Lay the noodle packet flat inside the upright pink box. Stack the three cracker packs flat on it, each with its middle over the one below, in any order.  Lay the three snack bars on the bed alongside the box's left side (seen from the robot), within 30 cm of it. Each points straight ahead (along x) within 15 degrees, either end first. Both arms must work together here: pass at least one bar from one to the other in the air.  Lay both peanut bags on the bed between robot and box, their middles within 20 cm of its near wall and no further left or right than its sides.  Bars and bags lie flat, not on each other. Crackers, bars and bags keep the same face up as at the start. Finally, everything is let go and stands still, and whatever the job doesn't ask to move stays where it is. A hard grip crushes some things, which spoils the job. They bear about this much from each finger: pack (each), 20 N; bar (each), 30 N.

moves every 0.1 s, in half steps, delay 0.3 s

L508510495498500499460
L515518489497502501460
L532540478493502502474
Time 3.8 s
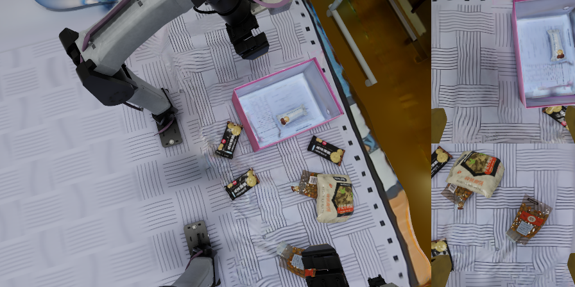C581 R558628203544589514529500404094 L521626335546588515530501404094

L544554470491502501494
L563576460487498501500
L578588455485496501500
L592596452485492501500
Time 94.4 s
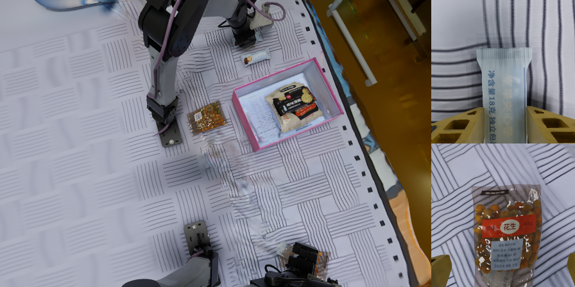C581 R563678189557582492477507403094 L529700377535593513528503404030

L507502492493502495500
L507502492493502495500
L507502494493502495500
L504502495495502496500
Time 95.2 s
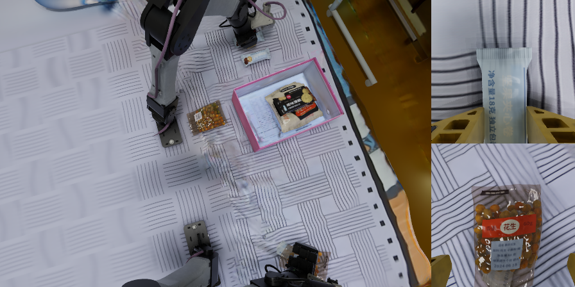C581 R563678189557582492477507403094 L530700377538592511527500404030

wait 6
R500516500499498508500
R501528503499496514500
R506554502499492525500
R509572504498488532500
R516566504499488530500
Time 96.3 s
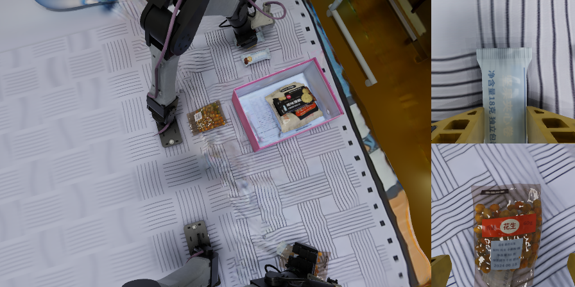C581 R563678189557582492477507403094 L530700377538592510527500404030

R520552504501492524500
R525538501502494518500
R525538501502496516500
R522532500503498514500
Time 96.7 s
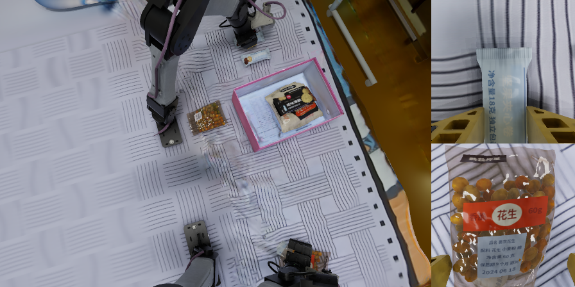C581 R562692189539592493480501402094 L530700377538592510527500404030

R519526501503498510500
R519512501503498503495
R517504500504498501495
R517498500503498499490
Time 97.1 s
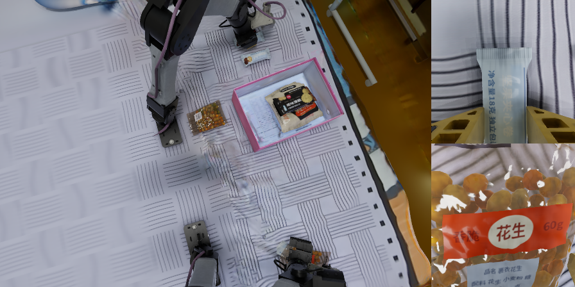C581 R563699189529595493481499402094 L530700377538592510527500404030

R517496500503500499490
R513498499503500499490
R513498499503500499490
R511498500503500499495
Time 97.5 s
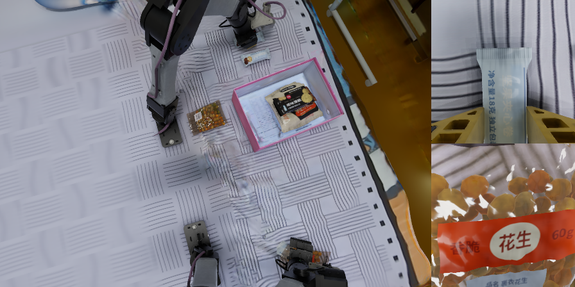C581 R564700189528596494482499402085 L530700377538592510527499404030

R508498501503500499495
R506486500500500494495
R504476500500500489505
R503452499499500480500
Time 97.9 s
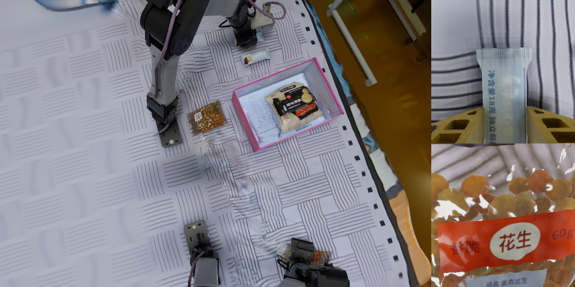C581 R565700190528596494482499402083 L530700377538592510527499404030

R504430500498500471500
R501426498499500470500
R494438498499500474500
R490462498500500483500
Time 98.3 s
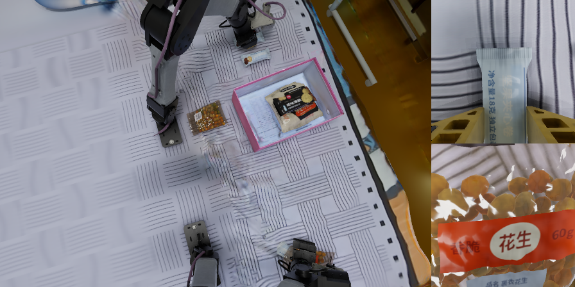C581 R566698190530595495482500402083 L530700377538592510527499404030

R488476498500500489500
R490490498
R490498498
R488502498
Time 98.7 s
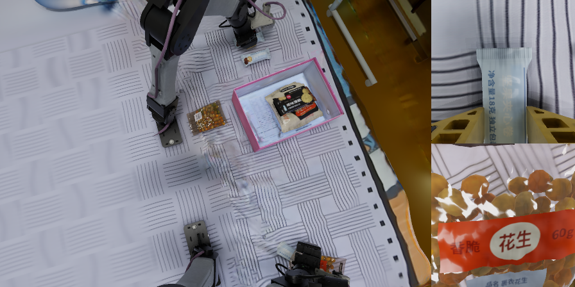C581 R567686190546589495483503402083 L530700377538592510527499404030

R488502498
R490500498
R491500496
R493500497
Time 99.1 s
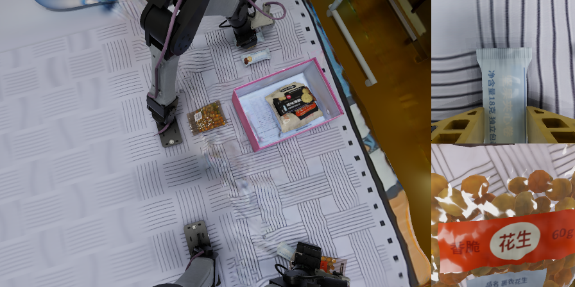C581 R567685190547588495483503401083 L530700377538592510527499404030

R497500497
hold
hold
hold
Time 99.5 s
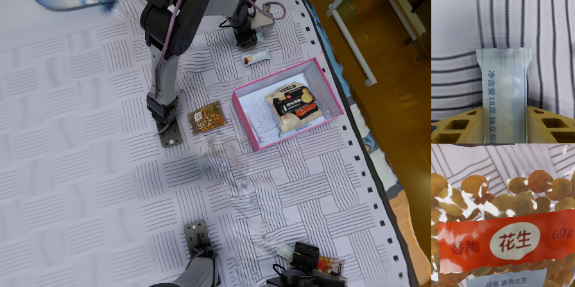C581 R566685190547588495483503402083 L530700377538592510527499404030

hold
R500490511500498496500 L500500500500498500517
R498480523501496492500 L500500500500498500517
R494458549505492482500 L496488499503498499511
R491442574507488477500 L494474500504498495500
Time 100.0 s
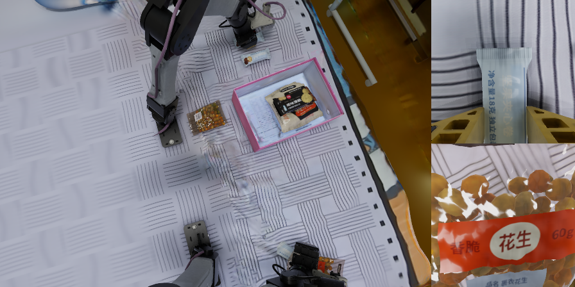C581 R566685190547588495483503402083 L530700377538592510527499404033

R482424600513484471500 L486444497510498491500
R479414610518484470500 L481414495516496487500
R474410617523484473500 L479382492524496482500
R476408617526484478500 L482362491529496475500
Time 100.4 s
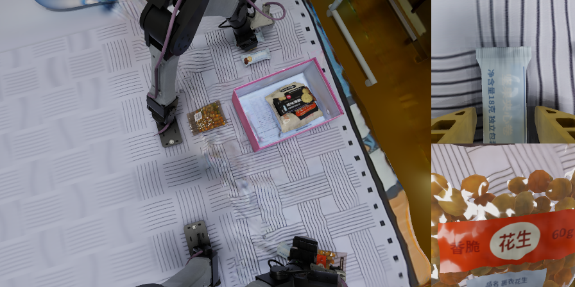C581 R565679195555584498488506401083 L530700377538592510527500404046

R473404618529484481500 L479368483529498475500
R473396620531484482500 L473384477526498476500
R453404621533482487500 L476408474522498481500
R434418620533480493500 L480422475520500482500
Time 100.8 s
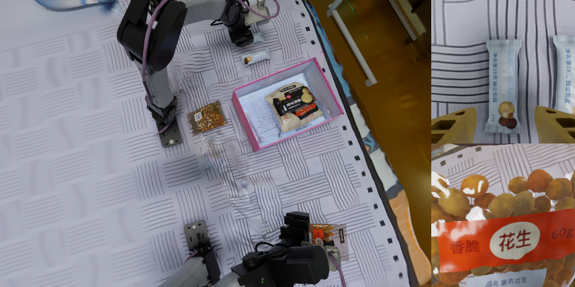C581 R560664218567572519508518402083 L525686374544587520529507405046

R411444613529476503500 L489438483517500485500
R397462606527474508500 L494450489513500488500
R387476598521472512500 L500462496510500491500
R384480594518472515500 L503472499507500492500
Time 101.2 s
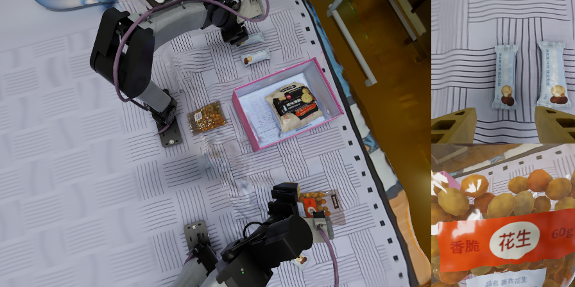C581 R550652239566563541526532409083 L520673370551581530531515406046

R384484594512472520500 L504476501505500493500
R386482595507474520500 L504476501505500493500
R390504595498480523500 L506474502505500491500
R391528588489486524500 L506474502507500492500
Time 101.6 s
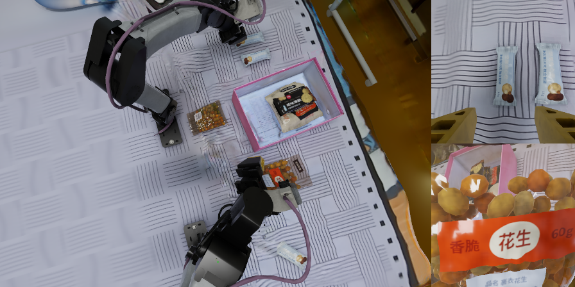C581 R530650256549563560544542420083 L519671369552579532532517407046

R415574566474500522500 L506476502505500491500
R436608544462512520500 L506482502505500493500
R462630522454522514500 L505490504
R475638510450524508500 L506494502
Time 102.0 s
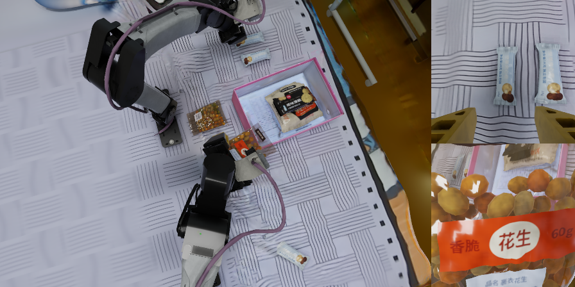C581 R509654271529571564552545427083 L519670368553579533532517407046

R488626504454522503500 L506496502
R495614502456518498500 L504496501
R501592503464512494500 L504498501
R503578503469508492500
